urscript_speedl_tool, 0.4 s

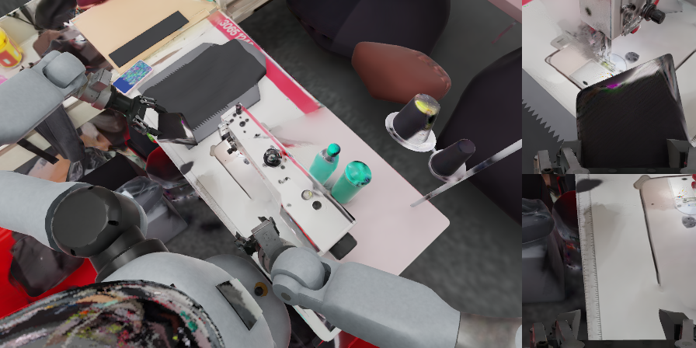R -34 838 168, -33 81 48, 82 0 57, 66. L -287 854 480, 70 71 -8, -11 0 -99, 67. Camera 1069, 0 94 35, 100 0 0

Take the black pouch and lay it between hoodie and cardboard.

speedl(in_tool([0.000, 0.001, 0.000, 0.00, 0.00, 0.00]), a=5) # right
rq_move(88) # right
speedl(in_tool([-0.040, -0.077, -0.047, 0.30, 0.01, -0.30]), a=5) # left
rq_move(153) # left
